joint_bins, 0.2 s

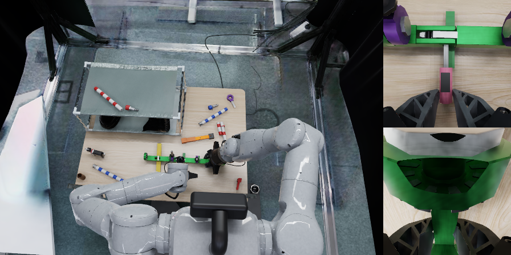R joints 0 -78 -62 -89 -99 1 -7, 340 12 25, 1 48 -88, -100 2 0, 22. L joints 66 -43 -16 -117 -105 17 73, 271 117 30, 26 -1 -96, 0 -100 1, 14. Camera -23 53 1304, 38 2 -92, 5 -100 0

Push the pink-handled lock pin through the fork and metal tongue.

128 128 128 128 128 128 128 29 122 128 134 129 125 125 127 0
